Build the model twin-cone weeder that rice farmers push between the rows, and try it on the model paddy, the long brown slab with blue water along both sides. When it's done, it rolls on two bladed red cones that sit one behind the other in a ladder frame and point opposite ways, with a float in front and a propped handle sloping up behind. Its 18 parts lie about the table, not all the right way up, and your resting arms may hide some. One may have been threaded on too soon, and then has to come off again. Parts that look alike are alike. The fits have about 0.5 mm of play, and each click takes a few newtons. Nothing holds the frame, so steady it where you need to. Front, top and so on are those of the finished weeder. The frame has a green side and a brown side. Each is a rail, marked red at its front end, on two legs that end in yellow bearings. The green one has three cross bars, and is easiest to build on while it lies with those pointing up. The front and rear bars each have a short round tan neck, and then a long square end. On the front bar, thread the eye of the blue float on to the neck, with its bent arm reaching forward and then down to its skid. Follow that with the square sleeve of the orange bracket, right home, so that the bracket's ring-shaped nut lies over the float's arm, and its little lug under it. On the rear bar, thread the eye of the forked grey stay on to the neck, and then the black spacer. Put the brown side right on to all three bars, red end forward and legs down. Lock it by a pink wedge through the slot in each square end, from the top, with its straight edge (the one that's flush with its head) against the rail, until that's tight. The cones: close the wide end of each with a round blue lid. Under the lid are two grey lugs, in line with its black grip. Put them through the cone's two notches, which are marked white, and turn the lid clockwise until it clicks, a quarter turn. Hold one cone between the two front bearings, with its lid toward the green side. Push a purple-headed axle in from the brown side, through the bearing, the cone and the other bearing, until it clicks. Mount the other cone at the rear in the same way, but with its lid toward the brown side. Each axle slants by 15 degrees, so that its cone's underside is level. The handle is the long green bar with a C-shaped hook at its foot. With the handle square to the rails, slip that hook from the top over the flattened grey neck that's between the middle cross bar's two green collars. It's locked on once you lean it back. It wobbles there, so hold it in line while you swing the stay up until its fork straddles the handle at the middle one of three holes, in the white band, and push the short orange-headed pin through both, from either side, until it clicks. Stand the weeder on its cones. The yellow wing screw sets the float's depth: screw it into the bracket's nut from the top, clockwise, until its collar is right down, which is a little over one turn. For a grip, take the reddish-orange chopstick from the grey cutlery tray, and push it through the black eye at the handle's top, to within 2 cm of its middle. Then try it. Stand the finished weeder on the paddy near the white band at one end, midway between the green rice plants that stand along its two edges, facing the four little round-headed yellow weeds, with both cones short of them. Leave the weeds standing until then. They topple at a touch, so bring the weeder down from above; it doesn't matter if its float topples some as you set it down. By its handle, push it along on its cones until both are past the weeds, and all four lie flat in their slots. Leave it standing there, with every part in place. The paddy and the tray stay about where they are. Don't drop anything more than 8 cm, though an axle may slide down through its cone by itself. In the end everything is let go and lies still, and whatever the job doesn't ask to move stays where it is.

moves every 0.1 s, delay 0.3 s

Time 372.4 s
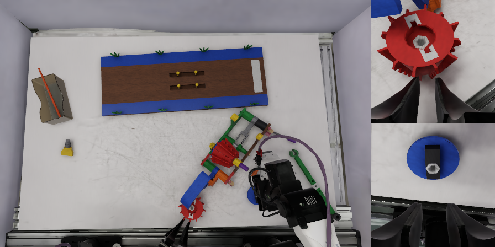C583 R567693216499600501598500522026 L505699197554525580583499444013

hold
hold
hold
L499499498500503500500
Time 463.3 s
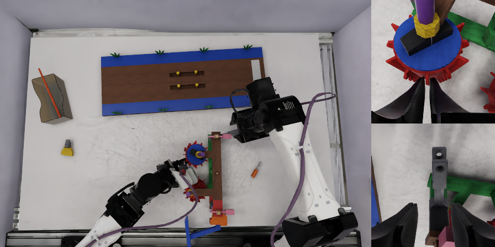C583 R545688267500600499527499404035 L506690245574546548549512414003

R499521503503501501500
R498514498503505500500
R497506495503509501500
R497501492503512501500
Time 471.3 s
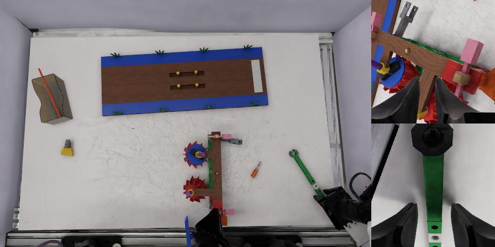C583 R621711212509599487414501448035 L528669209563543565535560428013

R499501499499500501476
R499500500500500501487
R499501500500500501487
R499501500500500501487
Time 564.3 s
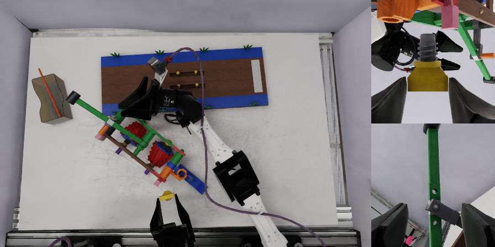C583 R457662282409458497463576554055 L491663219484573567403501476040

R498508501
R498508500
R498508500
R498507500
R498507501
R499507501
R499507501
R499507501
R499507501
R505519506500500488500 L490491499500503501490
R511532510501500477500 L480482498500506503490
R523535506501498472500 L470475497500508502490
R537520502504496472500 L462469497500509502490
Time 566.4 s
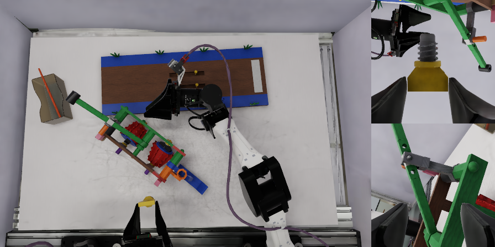C583 R476677281400495499496590543055 L480653217493573568401504485040

R523504477478507502500 L494499501
R522501477478508504500 L495498501
R516497480483507504500 L496498500
R510495483488505504500 L498499500
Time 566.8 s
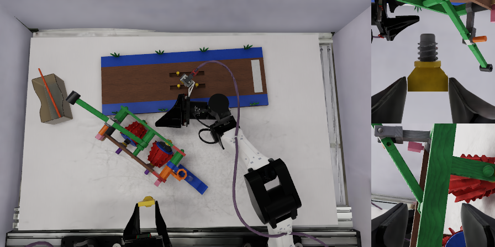C583 R483687274400503505504598519055 L479653217492573568401502486040

R500488490496502504500
R492483494500500504500
R491481496503499504500
R493482496504498504500
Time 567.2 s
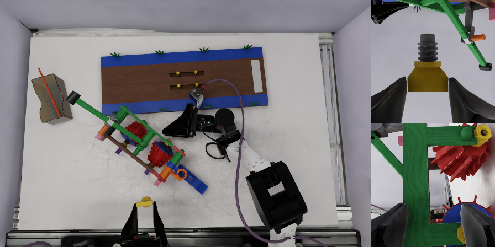C583 R487693268401506512506600498055 L478653217492573568401501487040

R495482495505497504500
R496482496505497503500
R497483496505497503500
R497484496505497503500
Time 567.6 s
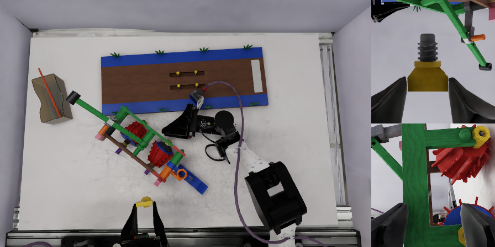C583 R486692269401505514505600497055 L478653217492573568401501487040

R497484496505497503500
R498485496504497503500
R498489498503498502500
R499494499
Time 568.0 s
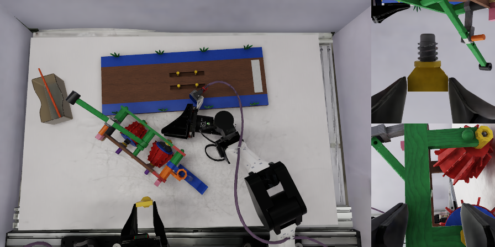C583 R486691269401504514504600498055 L478653217492573568401501487040

hold
hold
R500503499
R500503500
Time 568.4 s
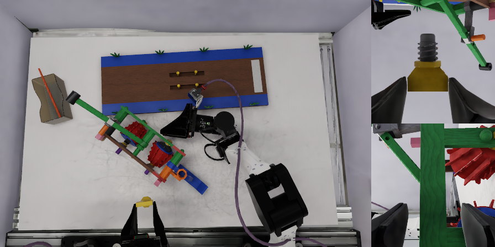C583 R485687269401501512502600502055 L478653217492573568401501487040

R500503500
R500503500
R500503500
R500503500
R500503500
R500503500
R500503500
R500503500
R501502500
R501502500
R500502500
R494503502
R488503503499501499500
R483502504
R481504504
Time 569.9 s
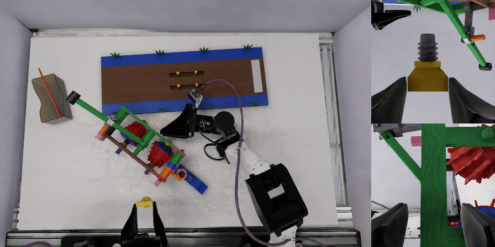C583 R485687268401501512502600501055 L478653217492573568401501487040

R486507505
R489510507499503498500
R491513507498503498500
R491514508498503498500
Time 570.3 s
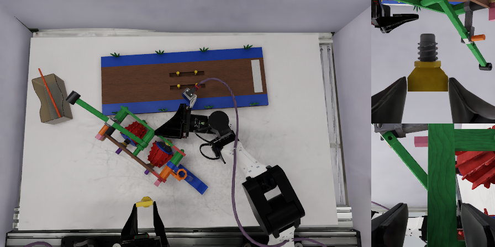C583 R480685267400501510501600503055 L478653217492573568401501487040

R491515506499503498500
R491516506499502498460
R491516505499502498460
R490514506500501499460
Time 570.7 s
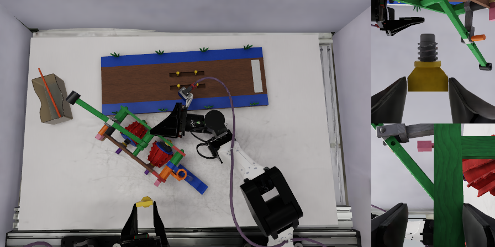C583 R477684268401501510501600502055 L478653217492573568401501487040

R492510506501502500472
R494511506500502500472
R496512504500502499472
R497512504
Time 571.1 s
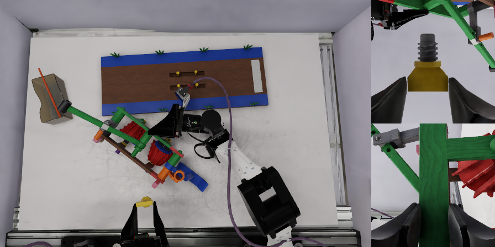C583 R475685268401502510502600502028 L478653217492573568401501487040

R497512504
R497512504
R498512503
R499512502
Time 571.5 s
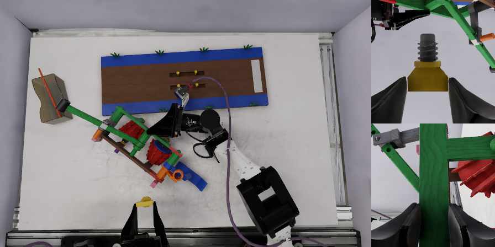C583 R475685268401502510502600503028 L478653217492573568401501487040

R501511501
R501511501
R501511500
R501510500
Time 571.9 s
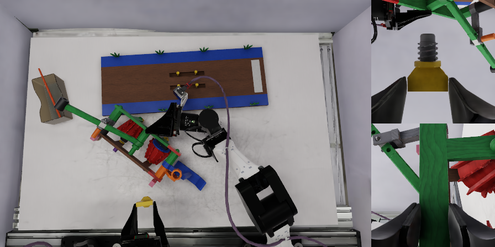C583 R474685269401501511502600503028 L478653217492573568401501487040

R501510499
R501510499
R501510499
R500504499498501499490
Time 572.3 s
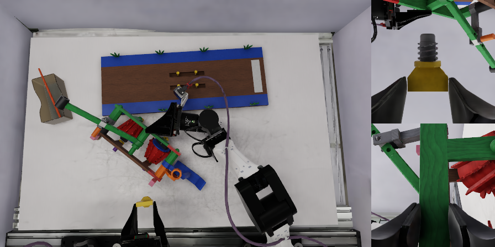C583 R474685269401501512501600503028 L478653217492573568401501487040

R499497499498503499490
R497491498498504500490
R497485496498505501490
R496482493497508503490
R494478489498510505490
R492477483497512506490
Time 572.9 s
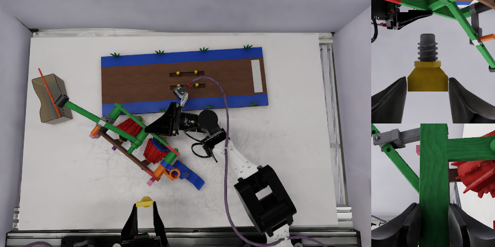C583 R473685270401501515501600502028 L478653217492573568401501487040

R489476480496512507490
R486477475495511508490
R485477473495509508490
R488477475495505507490
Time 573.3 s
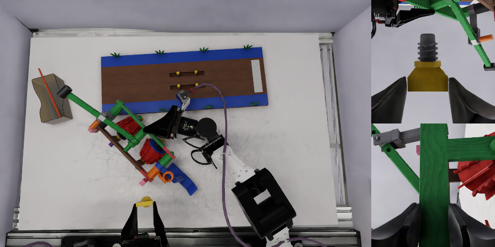C583 R472686269404499529500600501028 L478653217492573568401501487040

R490478476496501506490
R492478477497498505490
R494479477497497505490
R493479475497495505490
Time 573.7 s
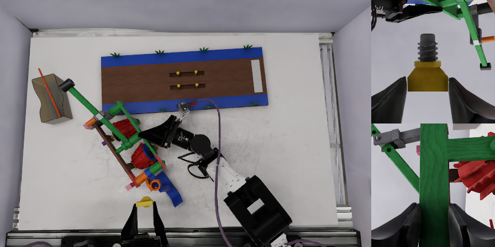C583 R468686266408498540497600498028 L478653217492573568401501487040

R493482476498494504490
R493485476497492504490
R493487477498492503490
R494488478498492503490
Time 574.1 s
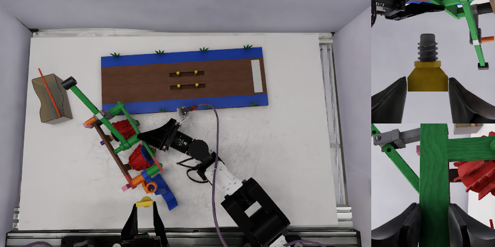C583 R468686264411497545495600497028 L478653217492573568401501487040

R494488479498492503490
R495487480498492503490
R495487480498492503490
R495487480498492503490
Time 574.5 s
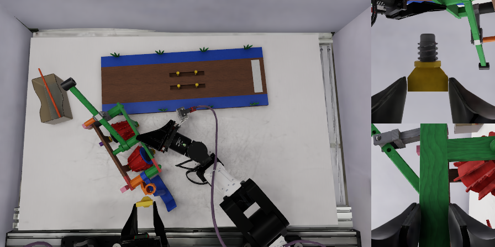C583 R467687264411497545495600497028 L478653217492573568401501487040

R495488480498492503490
R495487482498492502490
R496487485498493502490
R497488489499494502490
R499487496500497502490
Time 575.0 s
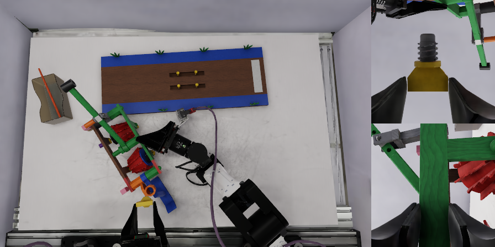C583 R467687262410497544494600496028 L478653217492573568401501487040

R502487502
R503488506502502502490
R504488507502502503490
R503489508503503503490
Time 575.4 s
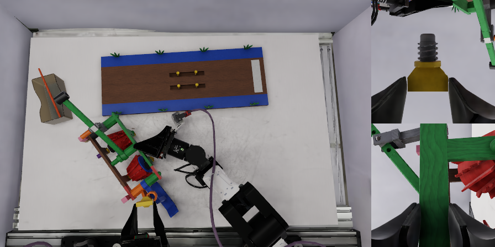C583 R465687257407499536496600492028 L478653217492573568401501487040

R503489508503503503490
R503489507503503503490
R503489507503503503490
R502489506503502503490
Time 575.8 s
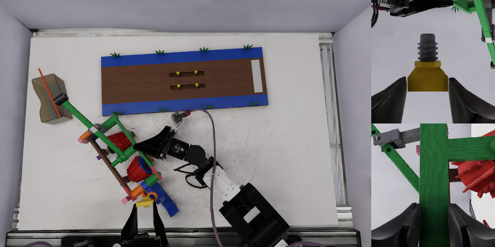C583 R465687256407499536496600491028 L478653217492573568401501487040

R501489505503502503490
R501490504503502503490
R501490504503502503490
R501490504503501503490
R501491503503501502490
R501491503503501502490
R501492503502501502490
R501493503
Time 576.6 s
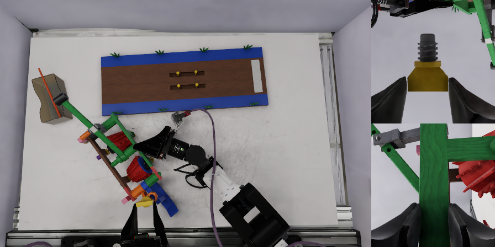C583 R465686256407499536496600492028 L478653217492573568401501487040

R500494503
R500496502
R499497502
R499497501
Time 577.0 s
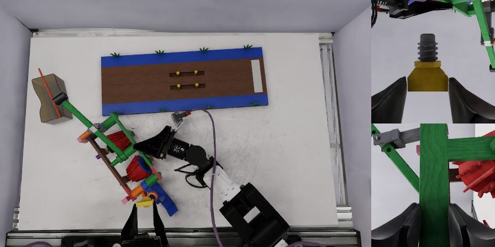C583 R465685257407497536494600493028 L478653217492573568401501487040

R499498501
R499498501
hold
hold
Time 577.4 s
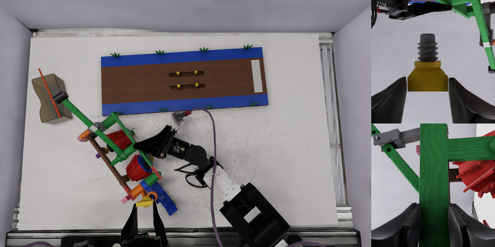C583 R465685257407497537494600493028 L478653217492573568401501487040

hold
hold
hold
R500503500 L501504500
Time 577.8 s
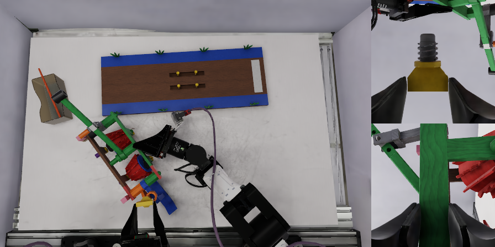C583 R465684257407496537493600494028 L478653217492573568401501487040

R500504500500500501490 L502508500500500499490
R500507500 L502512500
R500509500 L502514500
R500512500 L503513500
R500517500 L504512500500500496490
R500522500498500500490 L504511501501500496490
R499527500497500499490 L504511501501500495490
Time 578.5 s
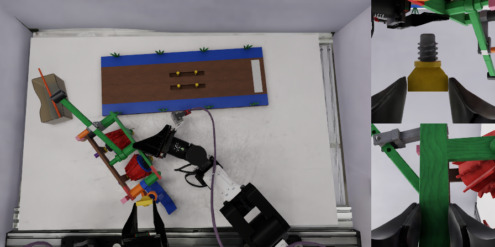C583 R465682257407494536491600495028 L477657217490573568401498487040

R499529501496500499490 L504509501501500495490
R499532501495500497490 L503508500501500495490
R499534500495500496490 L503504500501500495490
R500534500495500496490 L502504500500500496490
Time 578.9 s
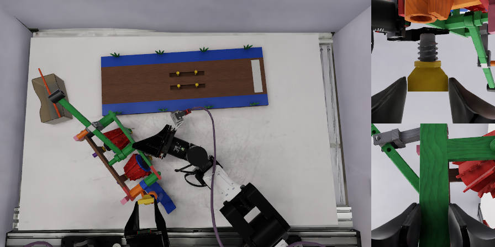C583 R465680258407490536488599498028 L478662217489573568401497487040

R500533500495500496490 L501504500500500496490
R500533500495500496490 L500505500500500497490
R500531500495500496490 L500503500500500497490
R500524499496500497490 L501500500500500496490
